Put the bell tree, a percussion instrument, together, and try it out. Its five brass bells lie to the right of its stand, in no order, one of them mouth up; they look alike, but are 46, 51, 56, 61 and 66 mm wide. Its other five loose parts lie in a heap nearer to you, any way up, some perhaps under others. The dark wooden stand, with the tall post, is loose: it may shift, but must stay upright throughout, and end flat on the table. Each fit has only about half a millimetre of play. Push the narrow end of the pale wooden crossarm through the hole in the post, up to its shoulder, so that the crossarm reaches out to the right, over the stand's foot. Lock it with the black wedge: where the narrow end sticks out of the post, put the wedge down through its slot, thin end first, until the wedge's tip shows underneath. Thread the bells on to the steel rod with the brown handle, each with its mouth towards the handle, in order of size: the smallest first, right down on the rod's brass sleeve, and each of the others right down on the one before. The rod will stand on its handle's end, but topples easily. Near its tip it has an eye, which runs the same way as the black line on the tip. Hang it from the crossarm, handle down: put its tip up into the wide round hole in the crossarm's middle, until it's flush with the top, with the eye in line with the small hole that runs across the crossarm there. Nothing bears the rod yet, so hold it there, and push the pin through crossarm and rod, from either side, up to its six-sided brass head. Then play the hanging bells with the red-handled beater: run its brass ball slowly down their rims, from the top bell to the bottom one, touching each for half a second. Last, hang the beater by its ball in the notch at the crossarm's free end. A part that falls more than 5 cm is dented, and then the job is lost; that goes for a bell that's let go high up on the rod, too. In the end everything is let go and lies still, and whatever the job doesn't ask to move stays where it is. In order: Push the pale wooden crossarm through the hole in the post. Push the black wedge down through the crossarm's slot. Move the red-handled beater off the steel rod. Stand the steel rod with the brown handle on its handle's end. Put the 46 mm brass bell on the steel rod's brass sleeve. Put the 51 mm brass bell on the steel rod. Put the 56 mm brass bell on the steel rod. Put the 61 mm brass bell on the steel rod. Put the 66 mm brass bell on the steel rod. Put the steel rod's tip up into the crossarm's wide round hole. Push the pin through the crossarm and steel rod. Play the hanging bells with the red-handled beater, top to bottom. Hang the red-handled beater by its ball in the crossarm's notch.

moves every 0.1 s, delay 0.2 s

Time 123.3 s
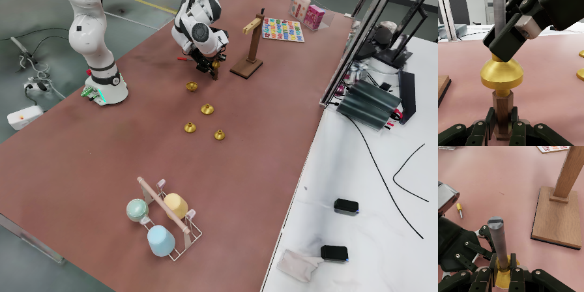C553 R507687534523571566595499468020e410555490 L507709531568533434430500428025e494594643

R501509500
R501508500
R501507500
R501505500
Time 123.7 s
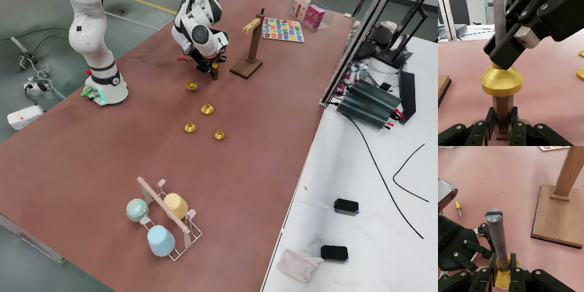C553 R507689534523571566595498468020e412556490 L507709531568533434430500428025e494594643

R501503500
R501502500
R501502500
R501502500
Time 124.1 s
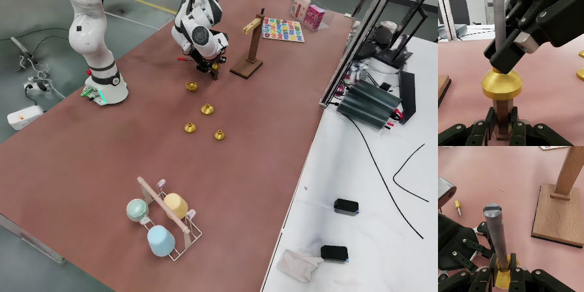C553 R507690534523572566595498468020e412556491 L507709531568533434430500428025e494594643

R501502500
R501502500
R500502500
R500502500
R500502500
R500502500
R500502500
R500501500
R500500500
R500500500501500500520
R500500500501500500520
R500500500501500500520
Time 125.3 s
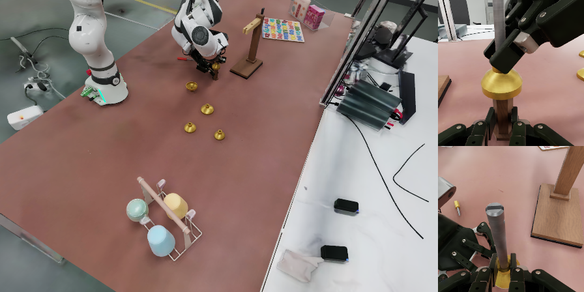C553 R507690534524571566595498468020e412556491 L507709531568533434430499428025e494594643

R499500500500500500514
R499500498
R499500497
R499499497
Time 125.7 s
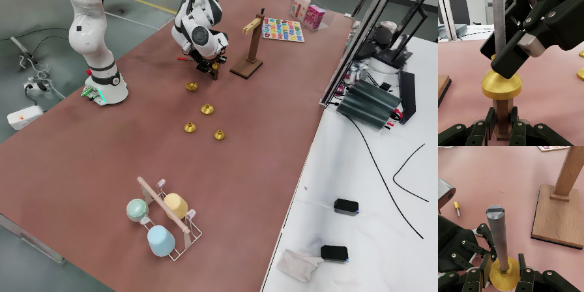C553 R507690535524571566595498468040e413556491 L507709531568533434430499428025e494594643

R499499498
R498499499
R498499500
R498499500
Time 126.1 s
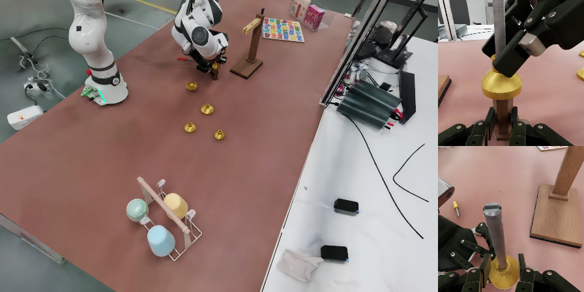C553 R507690534524571566594498467040e413556490 L507709531568533434430499428025e494594643

R496495496
R495490491
R491481481
R486471472
R482468462
R478468455
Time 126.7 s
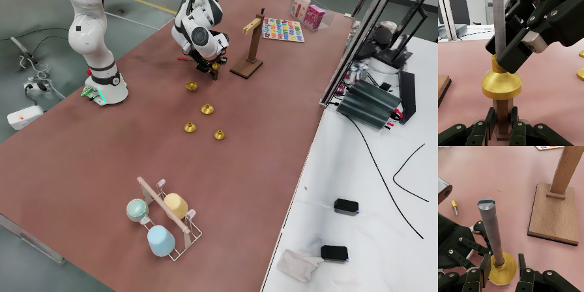C553 R508689531525571565594497467040e411555489 L507709531568533434430499428025e494594643

R475472455
R478482455501500503500
R482491456501500503500
R486498455501500503500
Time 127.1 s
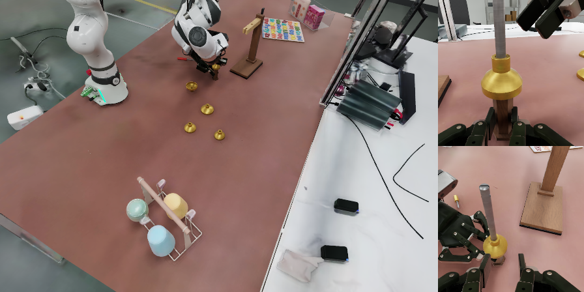C553 R507682517526571565594495467040e406553486 L507709531568533434430499428025e494594643

R488499468501499503500
R490501467501498503500
R492503465500497502500
R495506458500497502500
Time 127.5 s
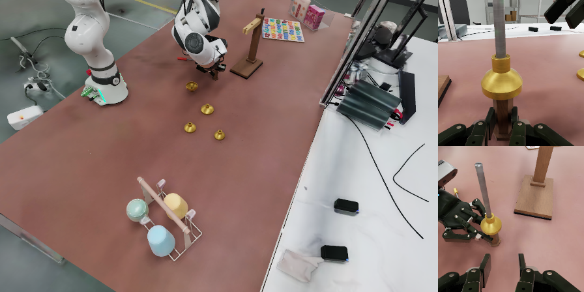C553 R506682505527571565594497465040e405553482 L507709531568533434430499428025e494594643

R497505467501498502500
R499507465501498502500
R501509462501497502500
R502510457500497503500
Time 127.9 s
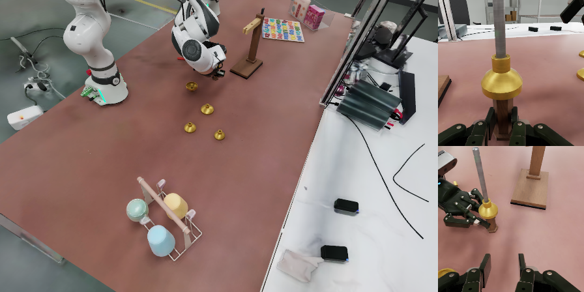C553 R505683494528570565593496464040e406553480 L507709531568533434430499428025e494594643

R501508466500497503500
R501508464500497503500
R501509462500497502500
R501509457500497502500
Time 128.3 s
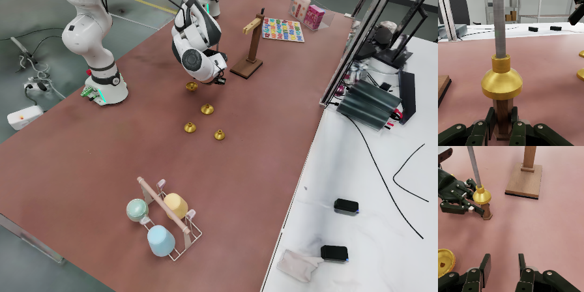C553 R506685483527571565593497464040e409555476 L507709531568533434430499428025e494594643

R500508465501497502500
R500508463501497503500
R500509461501497503500
R501510456500497503500
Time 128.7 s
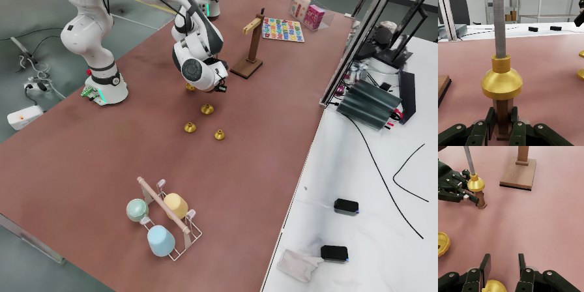C553 R507686471528570566593496464040e413557473 L507709531568533434430499428025e494594643

R500508465500497503500
R499509463500497503500
R499509461500497503500
R500509456500497503500
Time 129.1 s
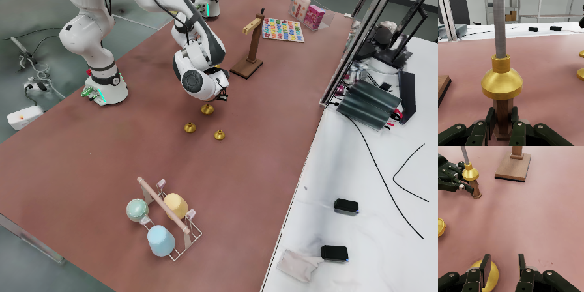C553 R508688460528570566593497464040e417560468 L507709531568533434430499428025e494594643

R499507465500497503500
R499508463500497503500
R498509461500496503500
R499509455500496503500
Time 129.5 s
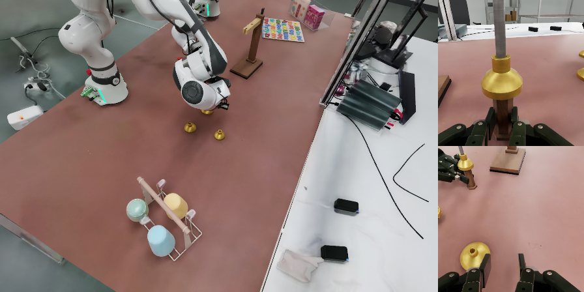C553 R509690449528570566593496463040e420564464 L507709531568533434430499428025e494594643

R498508464500497504500
R498508463500497504500
R498509465500496504500
R498508467500496504500
